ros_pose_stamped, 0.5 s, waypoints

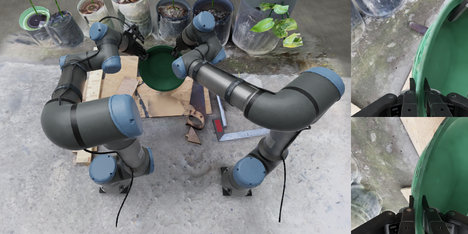R 580 24 292, 34 39 -86, -91 36 -20, 9. L 574 155 273, 37 -54 -76, -86 -50 -6, 11. Camera -196 4 1071, 46 0 -89, 2 -100 1
right_pose: {position: {x: 0.5804, y: 0.0241, z: 0.2915}, orientation: {x: -0.561, y: 0.783, z: 0.061, w: 0.262}}
right_gripper: {position: 0.0092}
left_pose: {position: {x: 0.5743, y: 0.1552, z: 0.2731}, orientation: {x: 0.808, y: -0.477, z: 0.314, w: 0.146}}
left_gripper: {position: 0.0106}

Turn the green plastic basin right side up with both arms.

right_pose: {position: {x: 0.5806, y: 0.0228, z: 0.2904}, orientation: {x: -0.560, y: 0.783, z: 0.061, w: 0.262}}
right_gripper: {position: 0.0489}
left_pose: {position: {x: 0.5744, y: 0.1548, z: 0.2720}, orientation: {x: 0.808, y: -0.477, z: 0.313, w: 0.148}}
left_gripper: {position: 0.0000}
